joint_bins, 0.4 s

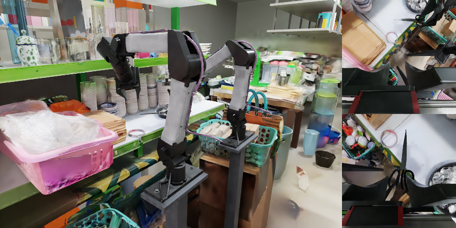R joints 0 85 52 -22 -38 -35, 342 -142 103, 46 61 -65, 76 -65 -7, 57. L joints 2 78 77 -57 40 33, 303 146 236, 43 -62 -65, -73 -67 16, 45. Camera -403 723 434, 62 -72 -29, -76 -65 0

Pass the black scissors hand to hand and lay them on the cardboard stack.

131 144 165 53 100 57 45 115 147 116 149 166 166 131
